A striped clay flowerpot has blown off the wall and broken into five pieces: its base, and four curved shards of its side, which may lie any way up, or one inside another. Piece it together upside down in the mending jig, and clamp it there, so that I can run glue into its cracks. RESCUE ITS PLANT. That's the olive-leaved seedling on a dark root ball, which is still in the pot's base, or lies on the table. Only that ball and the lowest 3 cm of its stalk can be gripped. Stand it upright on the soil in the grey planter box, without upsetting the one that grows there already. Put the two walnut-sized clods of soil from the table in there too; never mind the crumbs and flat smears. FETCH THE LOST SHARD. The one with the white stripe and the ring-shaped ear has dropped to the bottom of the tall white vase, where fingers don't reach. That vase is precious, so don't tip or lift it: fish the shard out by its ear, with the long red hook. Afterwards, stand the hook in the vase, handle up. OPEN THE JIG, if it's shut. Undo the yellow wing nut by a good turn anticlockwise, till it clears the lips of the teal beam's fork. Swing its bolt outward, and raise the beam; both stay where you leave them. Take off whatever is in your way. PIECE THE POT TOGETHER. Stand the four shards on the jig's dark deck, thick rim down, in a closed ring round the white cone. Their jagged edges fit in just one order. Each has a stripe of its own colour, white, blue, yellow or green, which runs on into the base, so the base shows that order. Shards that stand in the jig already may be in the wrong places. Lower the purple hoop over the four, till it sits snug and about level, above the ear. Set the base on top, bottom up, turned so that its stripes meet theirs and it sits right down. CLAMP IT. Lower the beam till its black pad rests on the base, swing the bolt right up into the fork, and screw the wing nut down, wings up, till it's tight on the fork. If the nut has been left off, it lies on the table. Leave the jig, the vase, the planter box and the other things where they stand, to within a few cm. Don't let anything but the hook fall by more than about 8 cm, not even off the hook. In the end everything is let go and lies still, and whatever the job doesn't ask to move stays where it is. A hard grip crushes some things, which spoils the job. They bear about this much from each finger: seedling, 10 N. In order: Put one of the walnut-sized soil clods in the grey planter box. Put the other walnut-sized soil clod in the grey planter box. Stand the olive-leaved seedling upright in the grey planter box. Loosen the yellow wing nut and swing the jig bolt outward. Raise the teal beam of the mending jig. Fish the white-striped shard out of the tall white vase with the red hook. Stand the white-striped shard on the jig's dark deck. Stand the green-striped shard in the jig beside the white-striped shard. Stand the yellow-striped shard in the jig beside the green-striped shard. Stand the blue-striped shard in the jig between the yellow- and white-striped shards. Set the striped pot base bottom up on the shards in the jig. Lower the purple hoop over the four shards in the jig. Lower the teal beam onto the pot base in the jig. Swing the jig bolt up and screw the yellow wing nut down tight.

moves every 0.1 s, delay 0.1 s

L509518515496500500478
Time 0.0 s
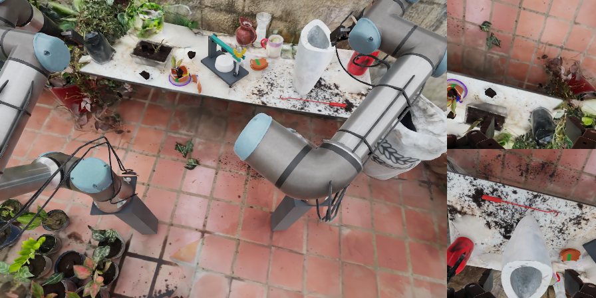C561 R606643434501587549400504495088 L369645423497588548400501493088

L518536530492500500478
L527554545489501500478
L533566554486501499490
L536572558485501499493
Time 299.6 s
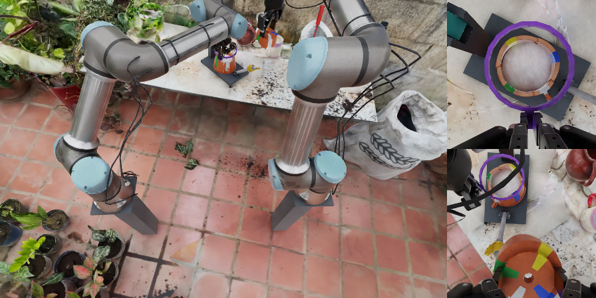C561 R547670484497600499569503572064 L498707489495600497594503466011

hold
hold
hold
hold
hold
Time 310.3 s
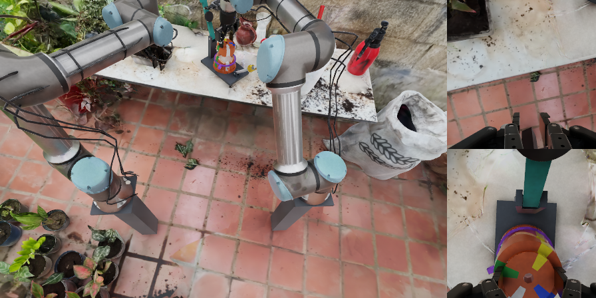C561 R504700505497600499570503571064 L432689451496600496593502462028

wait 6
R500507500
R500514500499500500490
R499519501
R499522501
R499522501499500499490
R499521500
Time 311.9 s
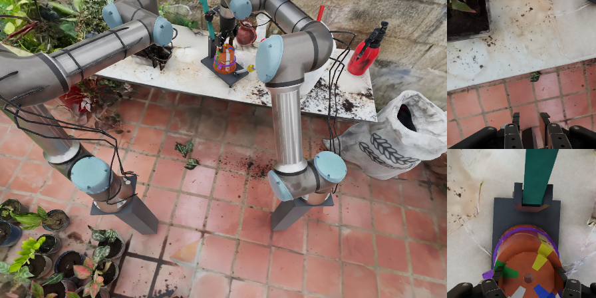C561 R504708505497600498570503571064 L432689451496600496593502462028

R500508500
R500505500
R500504500499500500514
R500503500499500500514
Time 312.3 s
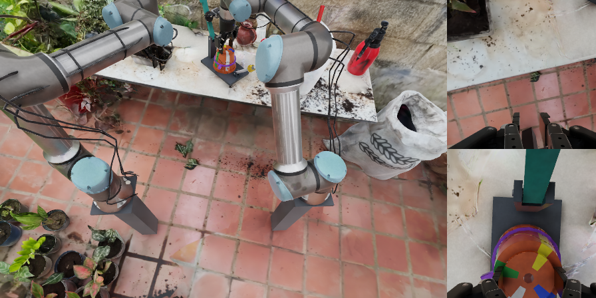C561 R504709505497600498570503571064 L432689451496600496593502462028

R500503500499500500514
R499502500500500500514
R499500501500500500514
hold
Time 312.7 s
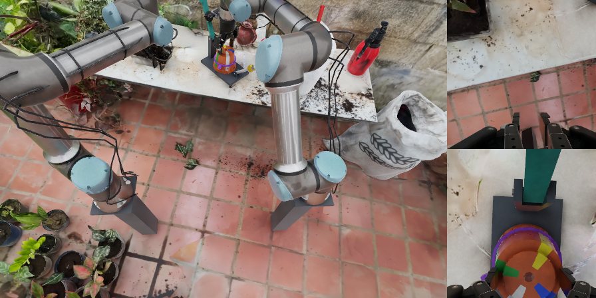C561 R504710505497600498570503571078 L432689451496600496593502462028

hold
hold
hold
hold
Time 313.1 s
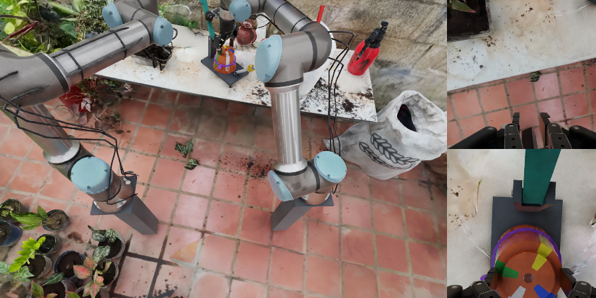C561 R504710505497600498570503571078 L432689451496600496593502462028

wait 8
R501486500 L512491521507497498524
R501471500 L524482542515493496524
R501466501 L535473563523490493524
R501465501 L543468576528488491524
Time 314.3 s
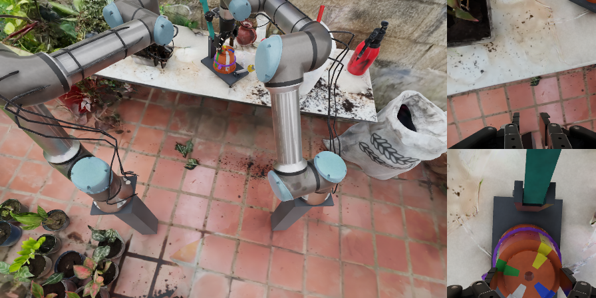C561 R504708505498600497570504571078 L434688455497600500593503465035

R513471483 L546464582530487489509
R524476465 L548463585531486488500
R535480448 L549461586531486487500
R541483437 L550461587531486486500
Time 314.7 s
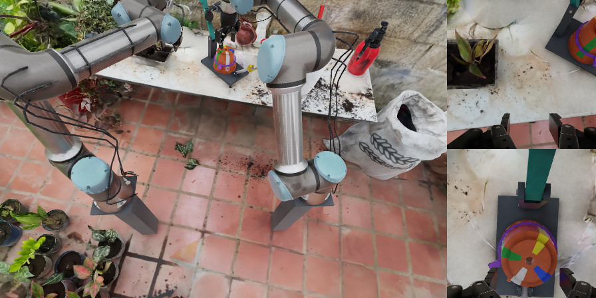C561 R506700502498600497570504571078 L445680474504597524597503475052

R545484431 L550460587531487485500
R546485428 L550460587531487484500
R540487438 L550460587531488483500
R533490449 L549460587531489482500
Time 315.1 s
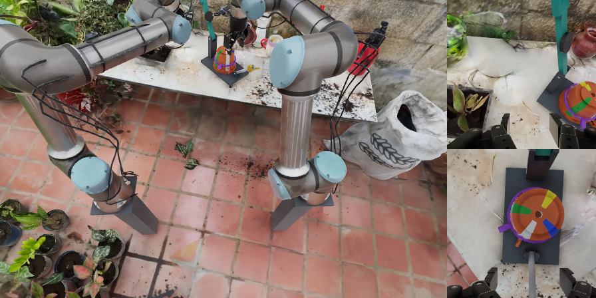C561 R516696486498600497570504571078 L456670495511586549599496486052

R522493466 L549460586530489482500
R513496480 L549460586530490481500
R507498490 L541467572525492484500
R504499495 L534473559520494486500
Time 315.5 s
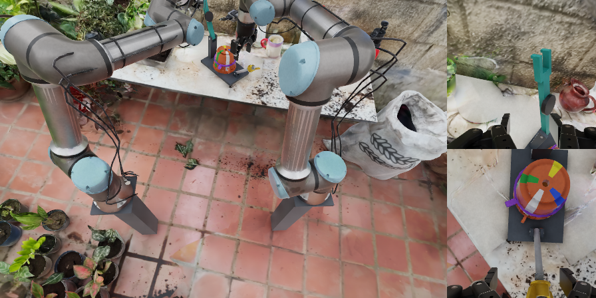C561 R522695476497600498570504571078 L468661516517569570598484492052

R502499498 L524486544513496491500
L516497534508498494500
L512507531504499497500
L509514530502499498500
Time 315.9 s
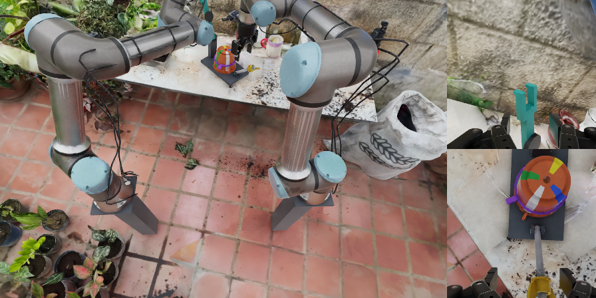C561 R523694475497600498570503571078 L475656528520557580597476493052

L508520533
L508523536
L507522532
L505519528
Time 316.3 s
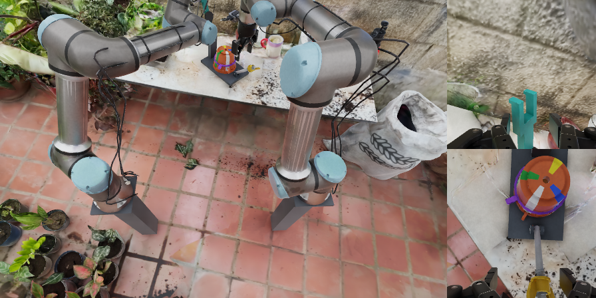C561 R523694475497600498570503571078 L477660536520556580597475494052

L503513519
L502508512
L501505507
L500503504
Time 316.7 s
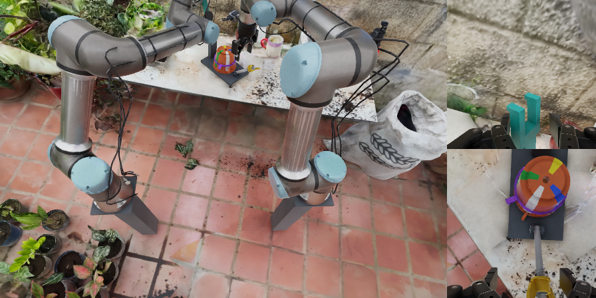C561 R523694475497600498570503571078 L478664541520556580597475494052

L500502502
L499501502
hold
hold
hold
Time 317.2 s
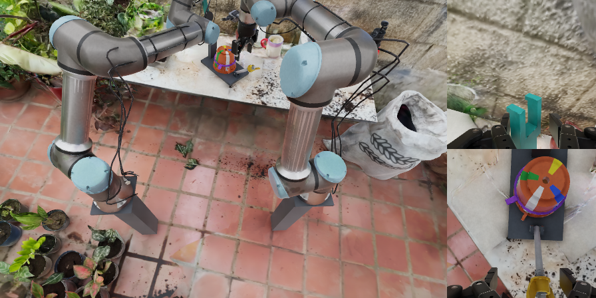C561 R523694475497600498570503571078 L478664542520556580597475494052

hold
R518500510 L513495486502504506500
R536500520500499499500 L526490472503508512500
R553500530 L539489458505514521500
R565500536501499499500 L548489448507519527500
